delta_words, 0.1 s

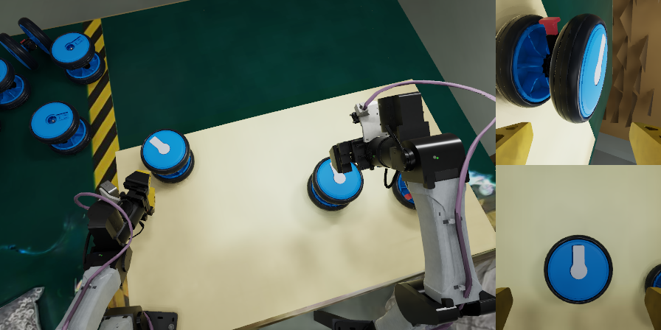R 249 656 285, -10 90 43, 96 -2 27, 93. L -264 815 259, 24 38 89, 9 -92 37, 67. Camera 956, 0 93 36, 100 0 0

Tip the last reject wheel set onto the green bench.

R open 1 L right 3 up 6 away 13 tipaway 13 tipright 3 open 1
